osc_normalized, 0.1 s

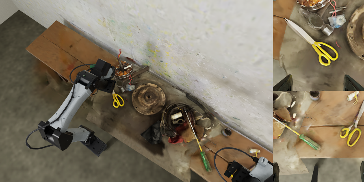R 277 -355 318, 46 1 -89, 1 -100 -1, 98. L 284 357 236, 37 9 -92, 28 -96 1, 61. Camera 55 1 1056, 33 24 -92, 58 -81 0

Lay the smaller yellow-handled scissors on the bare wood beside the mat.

[0.000, 0.000, 0.000, 0.000, 0.000, 0.000, -1.00, 0.018, 0.012, -0.082, -0.002, 0.012, 0.114, -0.23]
